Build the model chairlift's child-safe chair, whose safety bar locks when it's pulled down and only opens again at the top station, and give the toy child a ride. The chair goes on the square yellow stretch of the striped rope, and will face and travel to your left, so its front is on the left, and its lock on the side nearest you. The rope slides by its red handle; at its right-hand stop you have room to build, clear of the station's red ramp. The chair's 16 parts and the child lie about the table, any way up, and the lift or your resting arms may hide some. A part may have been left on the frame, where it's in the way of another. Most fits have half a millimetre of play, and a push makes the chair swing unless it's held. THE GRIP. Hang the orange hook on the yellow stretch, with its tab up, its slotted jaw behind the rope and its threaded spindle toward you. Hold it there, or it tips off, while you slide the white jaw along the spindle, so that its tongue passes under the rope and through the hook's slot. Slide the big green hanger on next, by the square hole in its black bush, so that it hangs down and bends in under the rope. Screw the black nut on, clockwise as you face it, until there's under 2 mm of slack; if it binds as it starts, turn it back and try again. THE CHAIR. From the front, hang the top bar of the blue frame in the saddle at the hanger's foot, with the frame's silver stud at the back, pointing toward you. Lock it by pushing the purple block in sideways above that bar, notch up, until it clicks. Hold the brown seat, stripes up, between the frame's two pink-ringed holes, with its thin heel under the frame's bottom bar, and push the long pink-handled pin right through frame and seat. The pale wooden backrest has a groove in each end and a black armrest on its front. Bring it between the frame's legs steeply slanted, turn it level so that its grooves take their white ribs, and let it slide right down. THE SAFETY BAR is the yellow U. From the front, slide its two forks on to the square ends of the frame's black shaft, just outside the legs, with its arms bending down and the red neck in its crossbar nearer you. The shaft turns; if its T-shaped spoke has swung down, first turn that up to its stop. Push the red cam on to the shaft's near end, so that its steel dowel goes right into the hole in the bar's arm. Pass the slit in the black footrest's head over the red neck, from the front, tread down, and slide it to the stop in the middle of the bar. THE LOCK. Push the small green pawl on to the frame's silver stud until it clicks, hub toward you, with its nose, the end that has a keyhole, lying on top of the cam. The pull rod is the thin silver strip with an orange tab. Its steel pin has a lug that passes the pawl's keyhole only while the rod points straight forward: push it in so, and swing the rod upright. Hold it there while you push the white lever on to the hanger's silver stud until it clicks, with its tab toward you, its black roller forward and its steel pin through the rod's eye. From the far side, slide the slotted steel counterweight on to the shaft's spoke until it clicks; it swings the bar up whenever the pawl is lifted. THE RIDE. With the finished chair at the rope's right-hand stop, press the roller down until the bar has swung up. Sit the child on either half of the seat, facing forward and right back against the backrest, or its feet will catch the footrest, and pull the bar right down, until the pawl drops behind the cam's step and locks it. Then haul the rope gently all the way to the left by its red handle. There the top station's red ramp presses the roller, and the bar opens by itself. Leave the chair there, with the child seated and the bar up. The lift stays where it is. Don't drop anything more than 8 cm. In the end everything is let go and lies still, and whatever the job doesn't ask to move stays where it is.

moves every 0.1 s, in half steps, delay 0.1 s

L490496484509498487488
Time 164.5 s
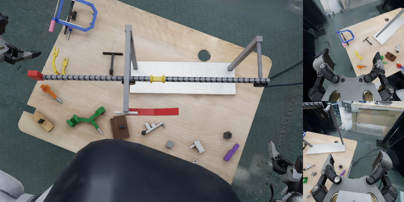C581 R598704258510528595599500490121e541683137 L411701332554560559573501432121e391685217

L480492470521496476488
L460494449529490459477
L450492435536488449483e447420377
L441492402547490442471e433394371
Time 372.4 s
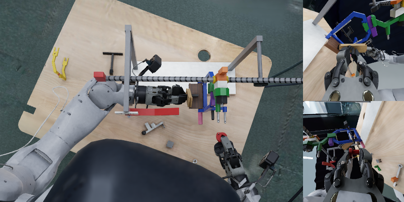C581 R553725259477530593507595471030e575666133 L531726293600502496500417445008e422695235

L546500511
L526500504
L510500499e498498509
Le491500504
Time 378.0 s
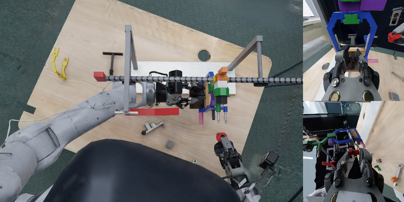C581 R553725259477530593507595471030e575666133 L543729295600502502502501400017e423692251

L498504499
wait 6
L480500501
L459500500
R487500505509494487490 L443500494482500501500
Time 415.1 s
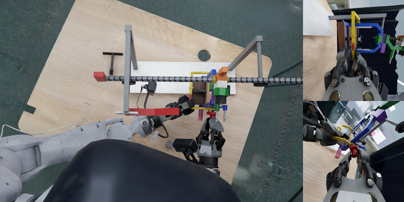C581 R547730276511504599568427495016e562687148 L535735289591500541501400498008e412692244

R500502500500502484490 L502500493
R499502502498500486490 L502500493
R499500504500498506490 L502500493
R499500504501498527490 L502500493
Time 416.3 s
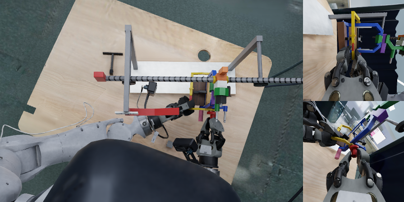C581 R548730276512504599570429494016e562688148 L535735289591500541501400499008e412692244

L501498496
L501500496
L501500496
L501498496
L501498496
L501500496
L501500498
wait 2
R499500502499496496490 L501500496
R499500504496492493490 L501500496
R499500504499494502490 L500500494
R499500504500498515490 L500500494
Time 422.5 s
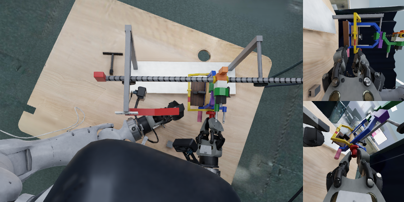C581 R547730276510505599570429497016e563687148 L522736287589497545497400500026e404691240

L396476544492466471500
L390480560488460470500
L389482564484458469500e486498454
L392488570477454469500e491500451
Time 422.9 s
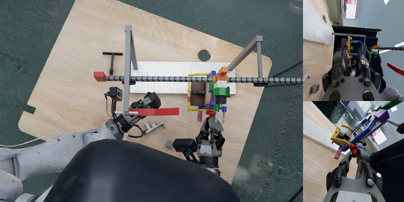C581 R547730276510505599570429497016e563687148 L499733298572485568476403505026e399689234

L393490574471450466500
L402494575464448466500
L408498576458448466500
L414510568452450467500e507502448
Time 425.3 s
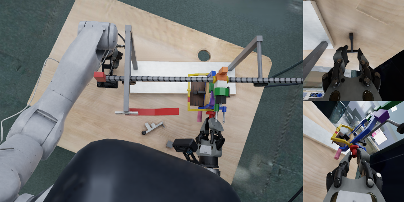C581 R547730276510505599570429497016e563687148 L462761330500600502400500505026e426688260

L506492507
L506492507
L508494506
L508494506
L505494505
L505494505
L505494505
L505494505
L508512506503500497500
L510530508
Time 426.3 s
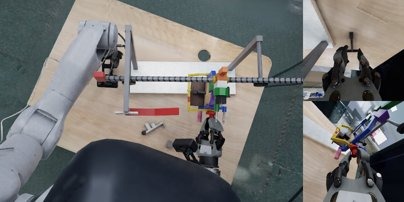C581 R547730276510505599570429497016e563687148 L462761331500600503400500505026e427688260

L507540502
L507538502501500498500
L505532503
L502528501
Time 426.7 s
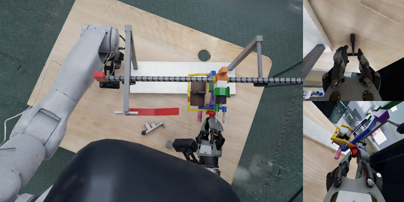C581 R547730276510505599570429497016e563687148 L463769331501600504400501506026e428688260

L502514501500500500473
L505502503500500500473
L505498503500500500484
L502498501500500500494
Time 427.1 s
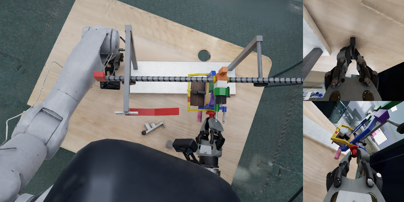C581 R547730276510505599570429497016e563687148 L463771331501600504400501505006e429688260

L502498501502500499494
L502498501502500499494
L502490501
L501480502
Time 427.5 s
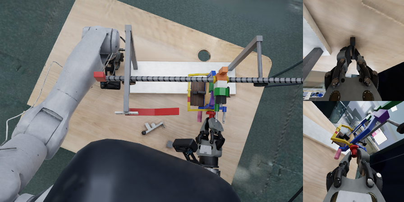C581 R547730276510505599570429497016e563687148 L464770331502600504400501505006e428688260

L501462502e476498504
L501450502e472496505
L499466504
L501488504
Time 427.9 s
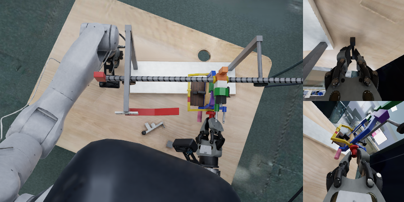C581 R547730276510505599570429497016e563687148 L464763332502600504400502505006e425688260

hold
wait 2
L485502491513506503494
L469504485526514506494
L451508470542524510494
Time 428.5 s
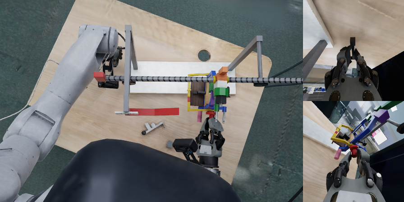C581 R547730276510505599570429497016e563687148 L461763331500599514400499510006e420690254

L441506466555530512494
L453494463563532519494
L471478468568534522494
L503458479568534523494
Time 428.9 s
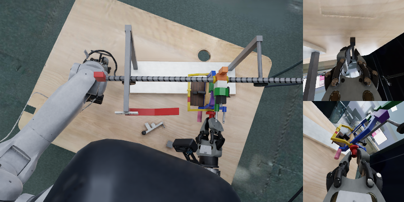C581 R547730276510505599570429497016e563687148 L452759329497582558406478526006e405692235

L514448484567532526494
L537440484564536524494
L542442479565536526494
L554442471563538529494e499498465
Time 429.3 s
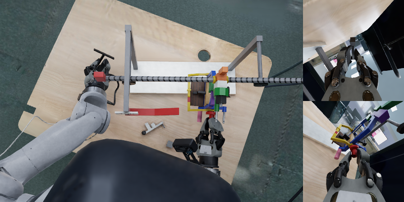C581 R547730276510505599570429497016e563687148 L457745327503542591420447527006e398689224

L563448463561540529494e508500467
L572456452559542528494
L576464445556546531494
L590474433552550534494
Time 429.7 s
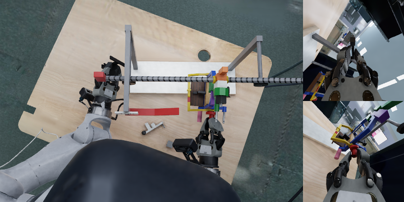C581 R547730276510505599570429497016e563687148 L472734318528503596442421519006e399690220

L595480430552552534494e518508491
L598484425552552534494e526510487
L588484427552546534494
L581472439557540535494
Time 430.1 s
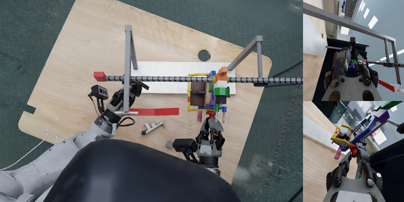C581 R547730276510505599570429497016e563687148 L492729302563480575468405501006e402691221

L578456451562536533494
L565456464566530530494
L555462475570526529495
L549484481569524534495
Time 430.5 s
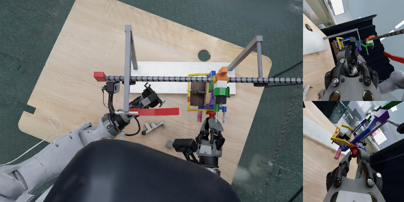C581 R547730276510505599570429497016e563687148 L507721292585469543487409461006e405692224

L545498484569522536495
L538516488569518536495
L537524490567516536495
L531538498566516539495e485492570
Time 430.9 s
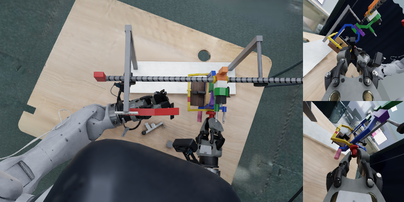C581 R547730276510505599570429497016e563687148 L516724286597480515499437422006e407693231

L526542506568518540495e476484583
L517558510567520544495
L513566519563516541495
L513562526555512535495
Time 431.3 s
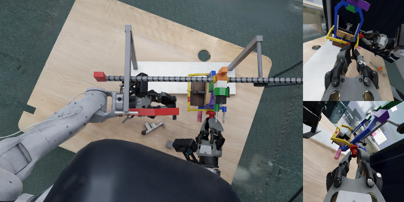C581 R547730276510505599570429497016e563687148 L520736288600507500501480402006e406691242

L515558527547510531495
L527534518528506520495
L537514509511502510495
L527502501
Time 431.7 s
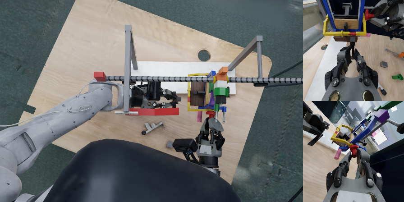C581 R547730276510505599570429497016e563687148 L525744291597522499498502400006e409690248

L509500502
L499502504
L501500504
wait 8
L504500501
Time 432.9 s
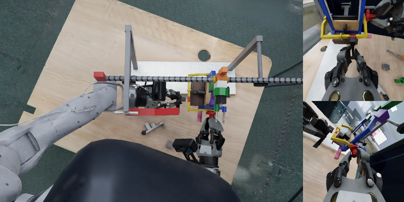C581 R547730276510505599570429497016e563687148 L526744292597523499498503400006e411691249

R500500500 L510500499500502500495
R501500502 L512500499
R501500502 L510500497
R499502502 L510502497
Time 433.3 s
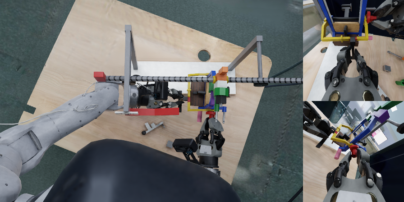C581 R547730276510505599570429497016e563687148 L528744292597522498498503400006e412691249

R499502504 L510502497
L512502497
L512502497
L512502497
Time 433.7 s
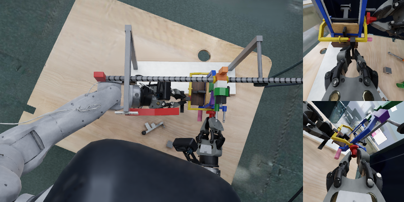C581 R547730276510505599570429497016e563687149 L530744292597522498497503400006e414691249

L512502499
L508502498
L505500497
L503500495
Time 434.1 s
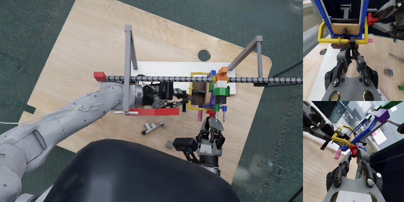C581 R547730276510505599570429497016e563687149 L531744292597523499498503400006e415691250

L503500495
L503500495
L503500495
L503500495
L503500495
L501500496
L501500496
L501500496
L501500496
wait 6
L502500501
L502498508500504500495
L503498512504504499495
L502498514508502498495
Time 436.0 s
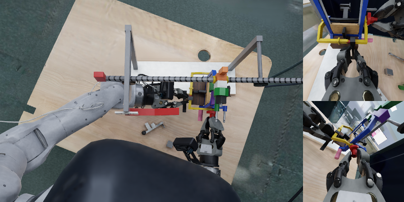C581 R547730276510505599570429497016e563687149 L532744293597523496495504400006e416691251

L501498512500502500495
L499498513491502504495
L500498516497500503495
L502494522505500497495
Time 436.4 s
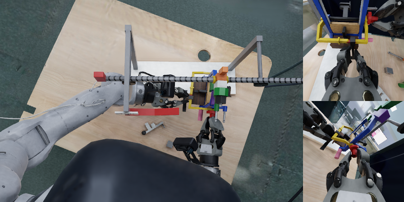C581 R547730277510505599570429496016e563687149 L532744293597524494493502400006e417691253

L503494520505500497495
L502496514
L501496510
L501496510
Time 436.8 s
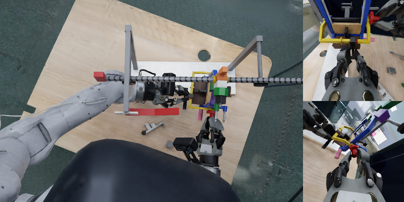C581 R547730277510505599570429497016e563688149 L532744295597523494492504400006e418690254

L501496510
L499496511
L498496509
L498496509
L498496509
L498496509
L498496509
L500496508
L500496506
L500496506
L500496506
L499498504
L499498504
L499498504
L499498504
L501498504
L501498504
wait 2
L502498506
L503498510500502500495
L503498512
L503498512502504499495
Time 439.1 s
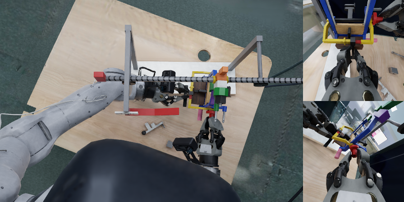C581 R547730276510505599570429497016e563688149 L532743298597523494493504400006e419690256

L503500510
L504500509500504500495
L504500509
L504500509500504500495
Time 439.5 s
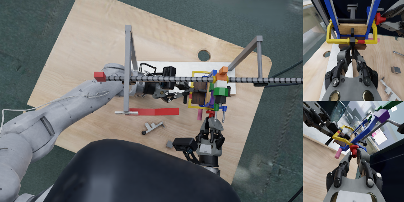C581 R547730276510505599570429497016e563687149 L533743300597523492491504401006e421689259

L503500503e505492519
Le502494514
hold
hold
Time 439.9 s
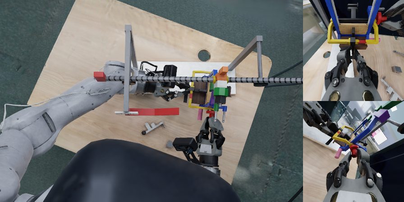C581 R547730276510505599570429497016e563687149 L533744300597523490489504401006e422688261

hold
L501498502500500500516
L501498502500500500516
L500500500500500500513
R504498501 L499504496
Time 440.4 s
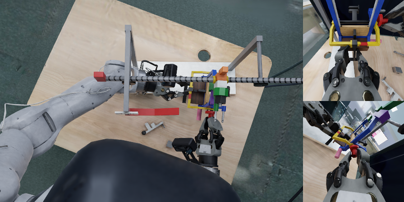C581 R546730276509505599570429497016e563687149 L533743301597523491489505401020e422688261

R504498501 L499504496
R504498499 L497504497
R504498499 L497504497
R504498501 L497504497
R504498501 L497504497
R504498501 L497504497
R504498501 L499504496
R504498501 L499502498
R504500501
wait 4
L480498501
L462494504
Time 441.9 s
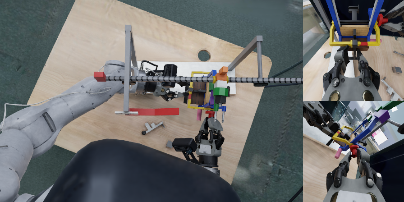C581 R546730276509505599570429497016e563687149 L533742300597522490489504401021e419687260

L450480497497500497500
L451466486496500493500
L475444461490500484506
L499426440486498477506
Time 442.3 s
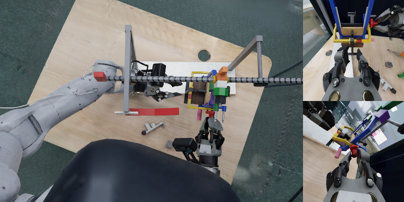C581 R546730276509505599570429497016e563687149 L524735298598516490489502401023e412687258

L528426435490504476509e480502480
L543438443495508481506e502502499
L547462467503506487500
L542480487506500492500
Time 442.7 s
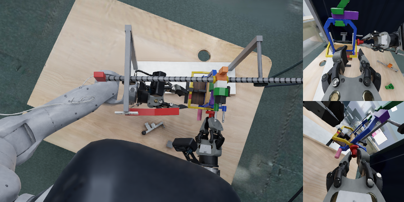C581 R547730276509505599570429497016e563687149 L532722287599502486486499401031e409688255

L532494496505500497500
L526496497
L518496499501498498500
L516498500504498499500
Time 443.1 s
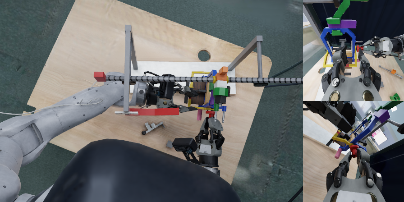C581 R547730276509505599570429497016e563687149 L537720287599500487487502401031e413689255

L514502496
L514502496504500499500
L512500499
L514500498504498499500
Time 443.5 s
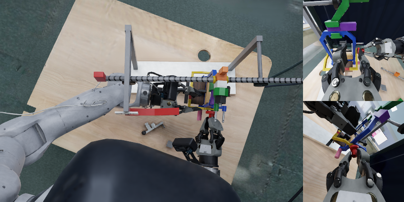C581 R547730276510505599570429497016e563687149 L540720286599499487487505401031e415689255

L511500501
L506502498
hold
hold
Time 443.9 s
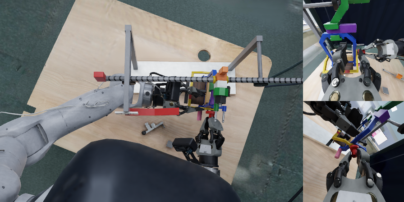C581 R547730276510505599570429497016e563687149 L541720286599499488488506401031e416690255

hold
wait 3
L512504497
L519504493
L521502492
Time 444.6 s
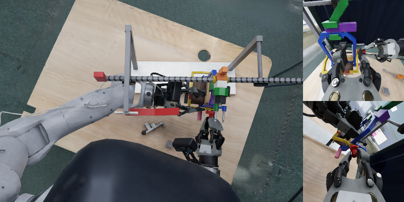C581 R547730276510505599570429497016e563687149 L543721286599499488488506401031e418690255

L517502495
L514500498
L512500499
L512500499
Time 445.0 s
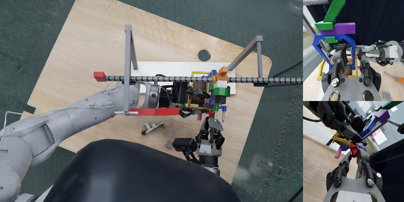C581 R547730276510505599570429497016e563687149 L546721285599499488488506401031e420690255

L514500498
L514500498
L508500498500500500468
L502500499498500501468
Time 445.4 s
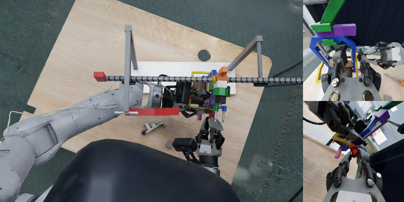C581 R547730276510505599570429497016e563687149 L548721285599499488488506401020e422690255

L498500501498500501480
L498500501500500500486
L500500500500500500486
L500500500500500500486
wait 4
R502498499499496502490 L499500498498494501490
R504498501497490503490 L501500498497490503490
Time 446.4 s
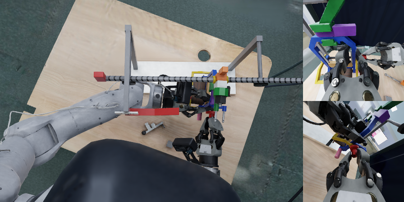C581 R547730276509506599571430498016e564687149 L549721285599500490490506401015e422691254

R504498501497488495490 L501500496494488502490
R504498501495488489490 L500500494494490502490
R502498501496490501490 L498500494494492502490
R502498501497492513490 L500500494496494501490
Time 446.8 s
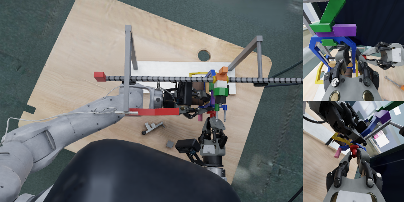C581 R548730276501508600570429505016e568685148 L549721285600501497497503400015e421692251

R502498501499496504490 L500500494
R502498501499498490490 L498500494
R501500502500500492490 L499500496
L499500496
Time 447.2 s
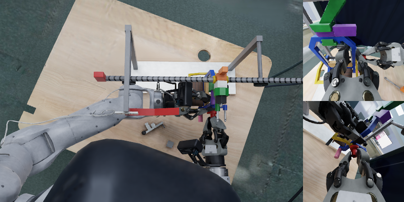C581 R548730276499509600569428507016e569684148 L549721285600501499499503400015e420692249

L499500496
L499500496
L499500496
L501500496
L501500496
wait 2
R502500499500500500514
R500500500500500500514
R500498500500500500511
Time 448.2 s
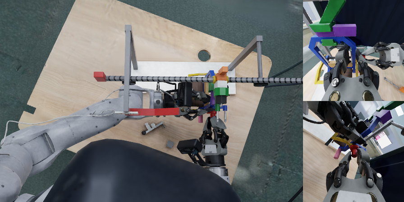C581 R548730276500510600569428507026e569685149 L549721284600501498498502400015e420692249

R498494501
R496494501
R496494501
R496494501
R496494501
R496494501
R496494501
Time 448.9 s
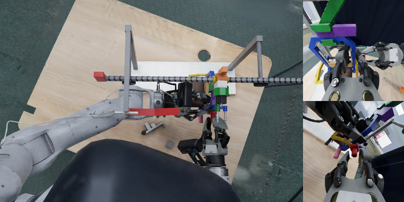C581 R548730277500509600569428507028e569685149 L549721284600501498498502400015e420692249

hold
hold
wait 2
R500498475
R500496452
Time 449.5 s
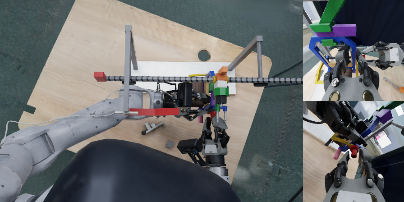C581 R548729276500508600569428506028e571683147 L549721284600501498498502400015e420692249

R477514442477492498500
R452528444453484496500
R429532459439476495500
R415538468430470494500
